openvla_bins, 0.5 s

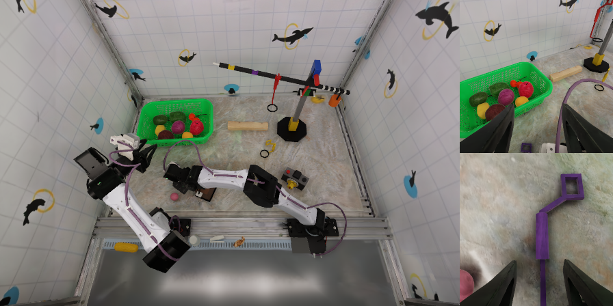R -219 125 990, -37 10 92, 57 -76 31, 41. L -278 -29 743, 48 -62 62, 87 42 -26, 42. Camera 945, -4 -50 -87

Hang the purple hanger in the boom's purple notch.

123 129 139 127 128 128 106 128 128 128 128 128 128 113
